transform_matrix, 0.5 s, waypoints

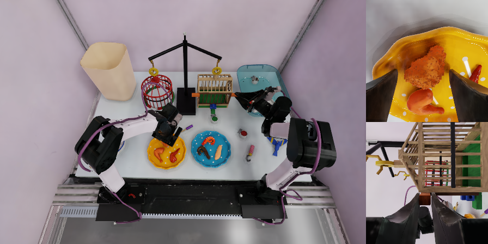R 404 -220 207, 78 62 3, 3 0 -100, 14. L 256 120 26, 23 -13 -96, -49 -87 0, 68. Camera -123 9 849, 51 3 -86, 1 -100 -3
right matrix: 0.620 0.030 0.784 0.404 -0.785 0.003 0.620 -0.220 0.016 -1.000 0.025 0.207; gripper: 0.014
left matrix: 0.839 -0.494 0.229 0.256 -0.477 -0.869 -0.128 0.120 0.262 -0.002 -0.965 0.026; gripper: 0.068

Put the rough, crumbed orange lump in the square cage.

right matrix: 0.623 0.020 0.782 0.405 -0.782 0.004 0.623 -0.220 0.009 -1.000 0.018 0.205; gripper: 0.000
left matrix: 0.837 -0.494 0.233 0.257 -0.477 -0.869 -0.132 0.120 0.268 -0.001 -0.963 0.026; gripper: 0.065
